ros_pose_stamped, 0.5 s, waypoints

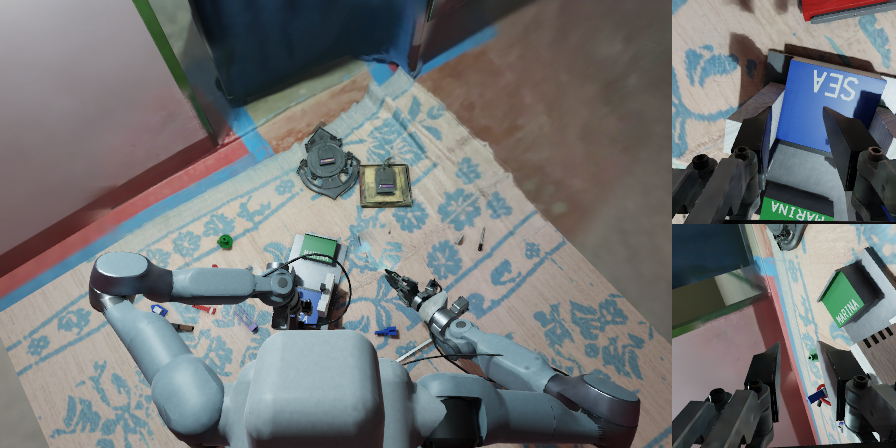R 359 -176 271, 68 61 -41, -46 -8 -88, 26. L 251 79 198, -8 -18 -98, 4 98 -18, 33. Camera 48 -24 1555, 35 0 -94, 0 -100 0
right_pose: {position: {x: 0.3591, y: -0.1758, z: 0.2706}, orientation: {x: -0.719, y: 0.433, z: -0.158, w: 0.520}}
right_gripper: {position: 0.0256}
left_pose: {position: {x: 0.2505, y: 0.0790, z: 0.1983}, orientation: {x: -0.024, y: -0.995, z: 0.091, w: 0.039}}
left_gripper: {position: 0.0333}

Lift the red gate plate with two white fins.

right_pose: {position: {x: 0.3592, y: -0.1759, z: 0.2706}, orientation: {x: -0.719, y: 0.433, z: -0.159, w: 0.519}}
right_gripper: {position: 0.0263}
left_pose: {position: {x: 0.1876, y: 0.0921, z: 0.1613}, orientation: {x: 0.024, y: -0.996, z: 0.059, w: 0.061}}
left_gripper: {position: 0.0341}
